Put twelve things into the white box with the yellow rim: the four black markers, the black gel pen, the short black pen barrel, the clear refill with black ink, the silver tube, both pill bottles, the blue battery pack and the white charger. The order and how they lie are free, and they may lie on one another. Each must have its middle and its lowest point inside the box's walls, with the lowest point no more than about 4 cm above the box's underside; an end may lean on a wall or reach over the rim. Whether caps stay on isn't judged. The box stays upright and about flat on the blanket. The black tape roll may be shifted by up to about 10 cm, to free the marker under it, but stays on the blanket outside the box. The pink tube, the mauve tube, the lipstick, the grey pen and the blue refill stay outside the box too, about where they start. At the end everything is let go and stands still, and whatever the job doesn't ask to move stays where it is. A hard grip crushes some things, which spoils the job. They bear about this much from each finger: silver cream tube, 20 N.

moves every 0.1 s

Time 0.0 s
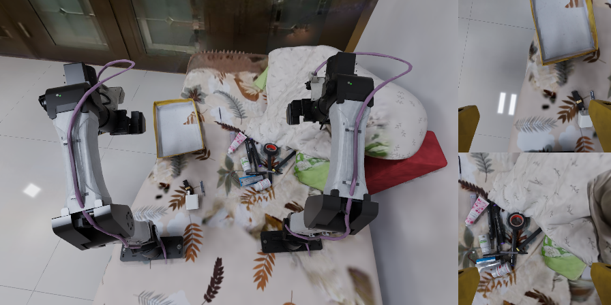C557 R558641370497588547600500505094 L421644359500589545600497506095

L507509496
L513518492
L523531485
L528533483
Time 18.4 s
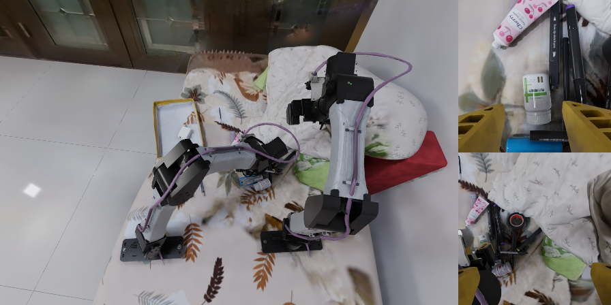C557 R558641370497588547600500505094 L515703368488582556598501519049

L500520507
L500526506500503501500
L498525503
L497524501
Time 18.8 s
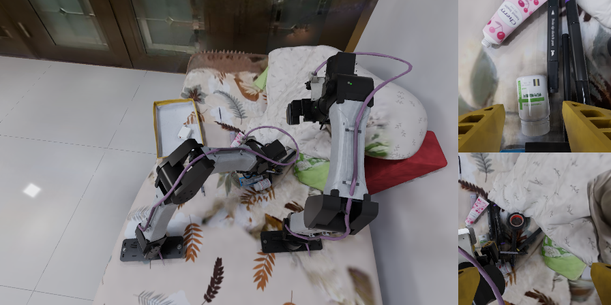C557 R558641370497588547600500505094 L516709369489581557598501518049

L498522501
L499520500
L498518500
L497516499
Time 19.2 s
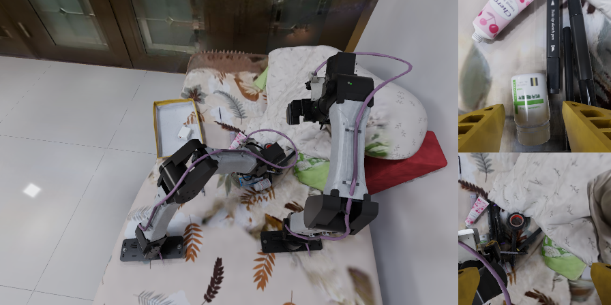C557 R558641370497588547600500505094 L516713370490581557598500517049

L497513499
L496511499
L496510498
L495509498
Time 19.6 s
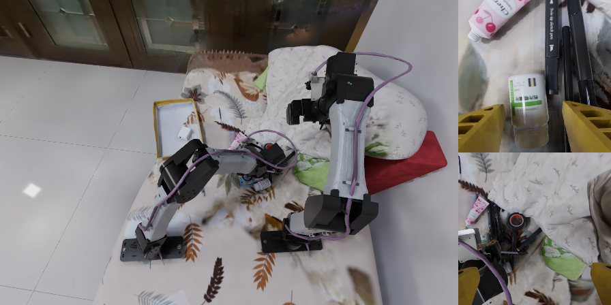C557 R558641370497588547600500505094 L516713370490581558598499517049

L495509498
L495509498
L495509498
L495509498
L495509498
L495509498
L496508498
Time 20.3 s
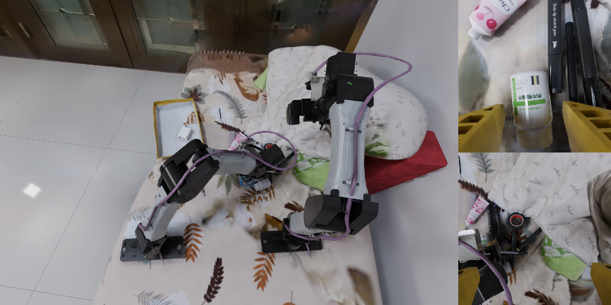C557 R558641370497588547600500505094 L516715369490581557599501517049

L498505499
L499502500
hold
L499501500500500500495
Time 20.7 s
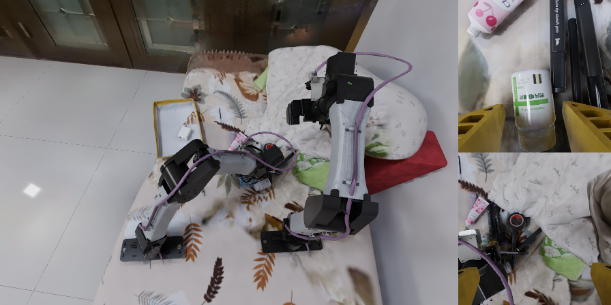C557 R558641370497588547600500505094 L515715369489581557599501516049

L499501500500500500495
L499501500500500500491
L500500500500500500491
L500500500500500500491
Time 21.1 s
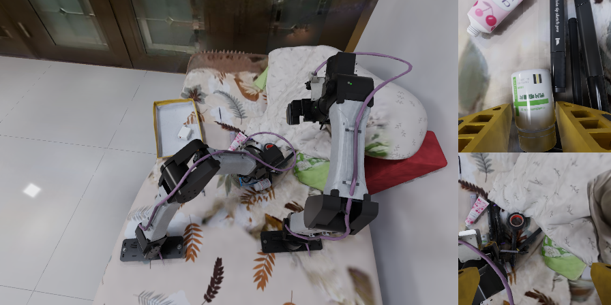C557 R558641370497588547600500505094 L515715369490581557599501516038

L499500500500500500491
L499500500500500500491
L499500500500500500491
L499500500500500500495
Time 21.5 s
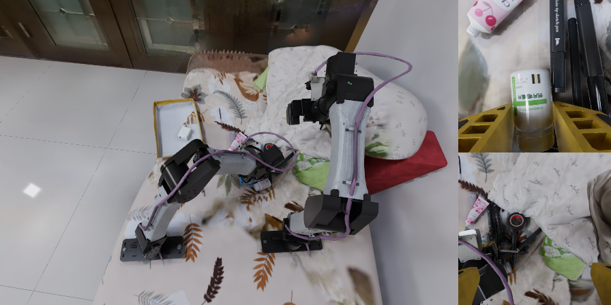C557 R558641370497588547600500505094 L515715369490581557599501516032

L499500500500500500495
L499500500500500500495
L499500500500500500506
hold
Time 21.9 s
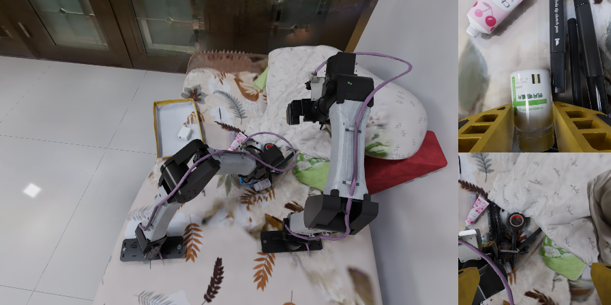C557 R558641370497588547600500505094 L515716369490581557599501516031

hold
L499490500
L499480499
L497463501499501500500
L495445502499503499500
L478440513501508497500
L463441521502512495500
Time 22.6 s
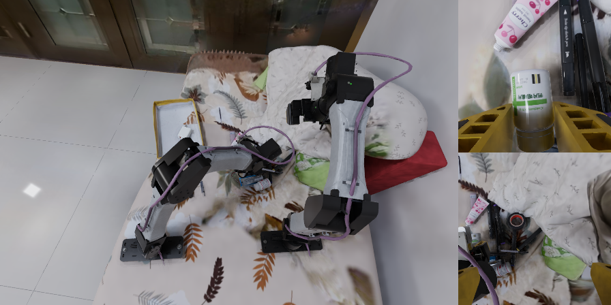C557 R558641370497588547600500505094 L511709370488582556599505514031

L446459526501515496500
L441477528500518497500
L450488527501521497500
L458488527502523495500
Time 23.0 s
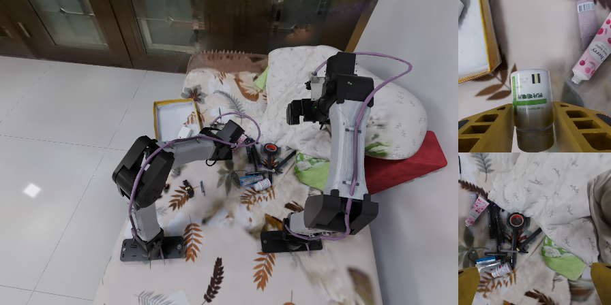C557 R558641370497588547600500505094 L486703378491584554600506507031

L467482529504524494500
L471478531506523493500
L474477530507523493500
L476479527507522494500
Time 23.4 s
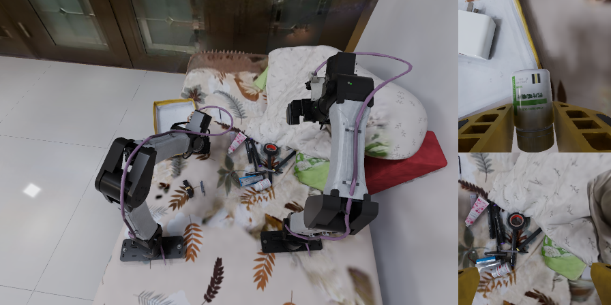C557 R558641370497588547600500505094 L467703386501585552600504491031

L480482524506521494500
L482484524507520494500
L490492522507518494500
L496501522507517495500
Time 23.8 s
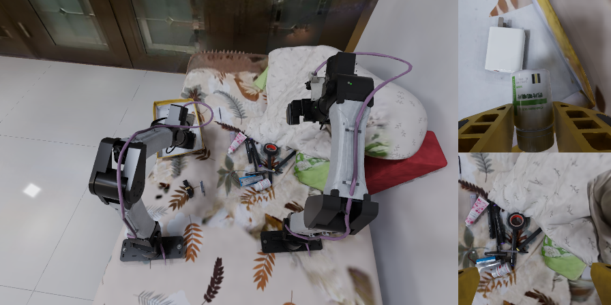C557 R558641370497588547600500505094 L456703391507585552598503481031

L506510519506514495500
L510517515505512496500
L512513513505509495500
L512507515506506495500
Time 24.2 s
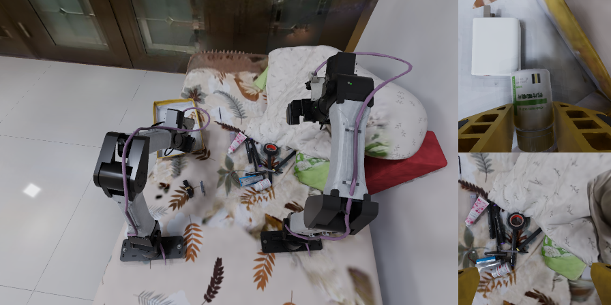C557 R558641370497588547600500505094 L455711393513586550596502472031

L512501516507504495500
L512498516507503495500
L511495514506503496500
L511493512506503496500
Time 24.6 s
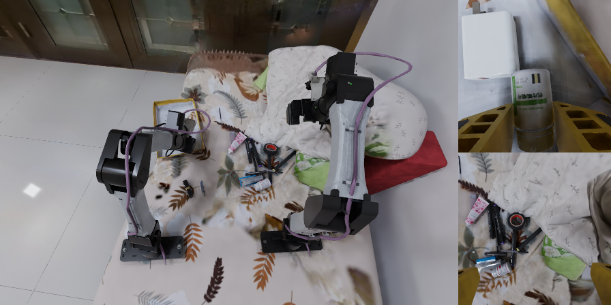C557 R558641370497588547600500505094 L455714394513585551596502472031

L511492511505503496500
L511492510505503496500
L511492510505503496500
L511492510505503496500
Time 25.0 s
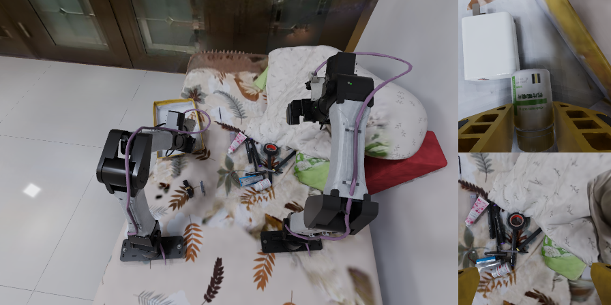C557 R558641370497588547600500505094 L455714394513585552596502472031

L510492509505503496500
L510492509505503496500
L510492509504503496500
L511491509504503496500
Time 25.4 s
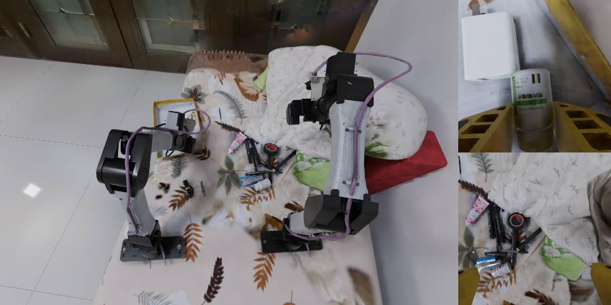C557 R558641370497588547600500505094 L455714395513584552596502471031

L510491509504503496500
L510491509504503496500
L511491509504503496500
L510491509504503496500
L510491509504503496500
L510491509504503496500
L510491509504503496500
L511491509504503496500
L510491509504503496500
L508492509504502497500
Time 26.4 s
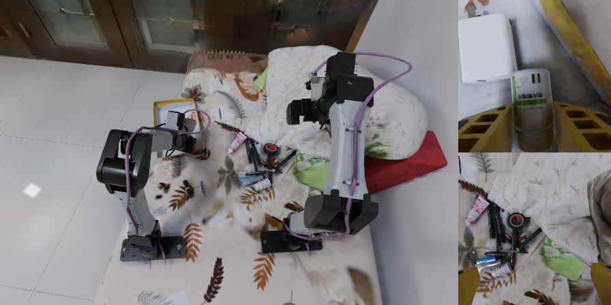C557 R558641370497588547600500505094 L456714395515584552596501470031

L506492509504502497500
L506493509504502498500
L505493508503501498500
L505493507503501498500
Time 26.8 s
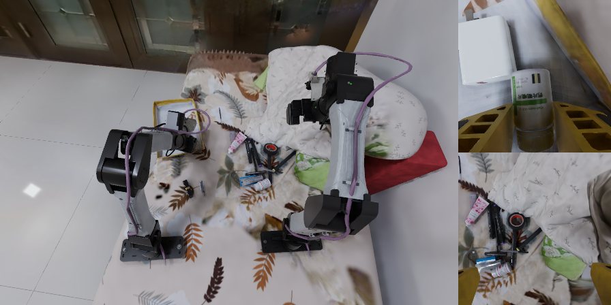C557 R558641370497588547600500505094 L456713395516584553595500470031

L505493507503501498500
L505493507503501498514
L505493507503501498512
L505494507503501498507
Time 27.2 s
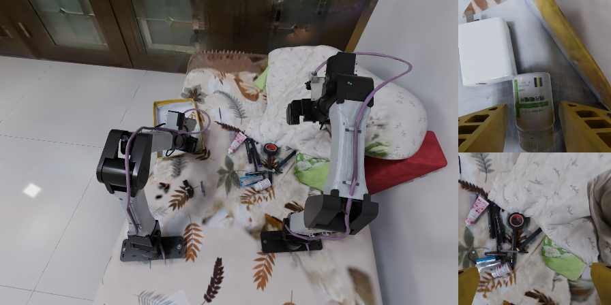C557 R558641370497588547600500505094 L456713395517583553595500470043

L505494507503501499500
L504494506
L503495505
L502482501
L501470497
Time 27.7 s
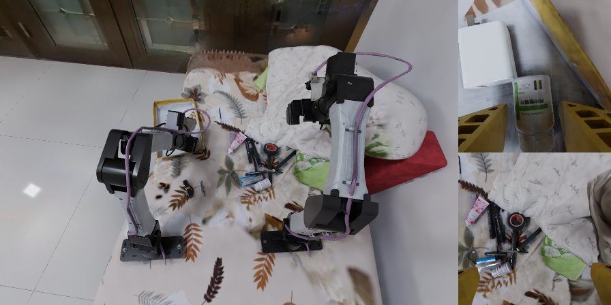C557 R558641370497588547600500505094 L457713396517583554595500470043

L512456486500495499500
L523443478501490499500
L546452469500485500505
L558470461498480500505
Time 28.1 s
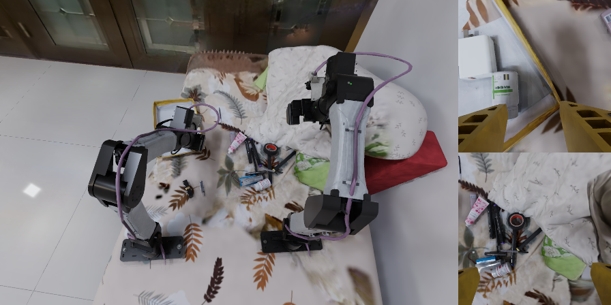C557 R558641370497588547600500505094 L464701390516582555596499472045

L561489455495475501514
L556496454494470501511
L553493459496467501516
L552495462496466502511
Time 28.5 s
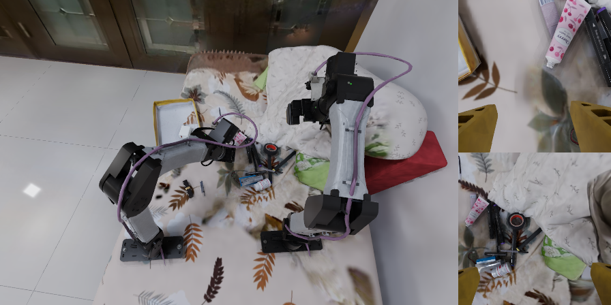C557 R558641370497588547600500505094 L490698374509585551599498486063

L550498460496466503514
L548500457496466503509
L544499457496467504505
L540499458497468504500
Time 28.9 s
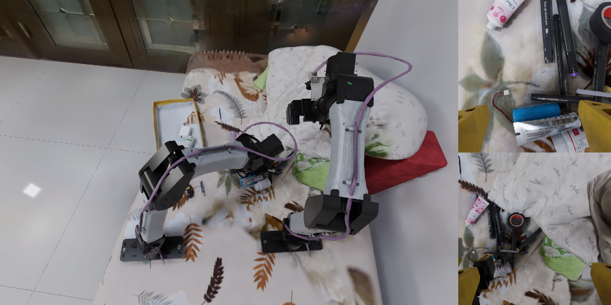C557 R558641370497588547600500505094 L518699359498588547599496512077

L532501463497471505500
L524505466497473506500
L512510472498478507500
L506514477499482508500
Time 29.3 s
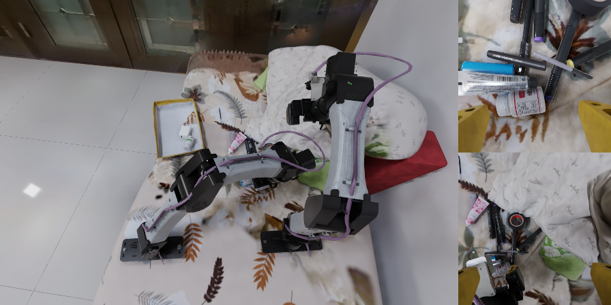C557 R558641370497588547600500505094 L533701350491590542594494532077

L494510484499487508500
L489503492500491508500
L485497496501494507500
L487495498501496506500
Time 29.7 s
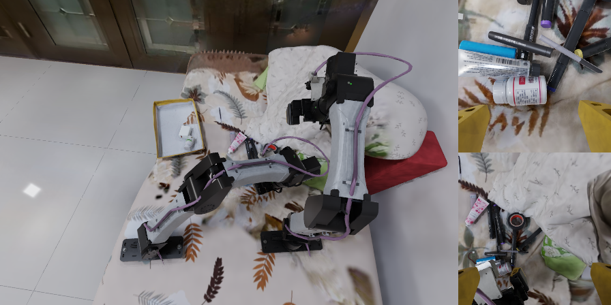C557 R558641370497588547600500505094 L534704347486591540592497539077

L488496499501498506500
L488496499501498506500
L489496499501499506500
L489496499501499506500
L489496499501499506500
L489496499501499506500
L489496499501499506500
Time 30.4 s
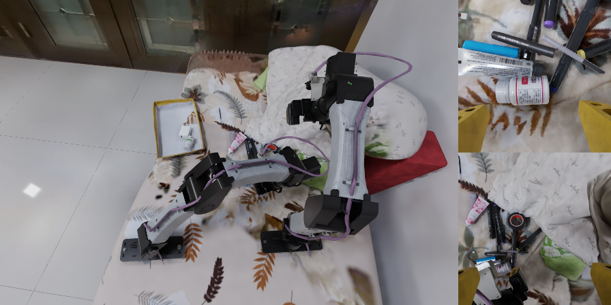C557 R558641370497588547600500505094 L533704347485591540592498540077

L490497500502499505500
L492498500502499504500
L495499500501499503500
L496500500
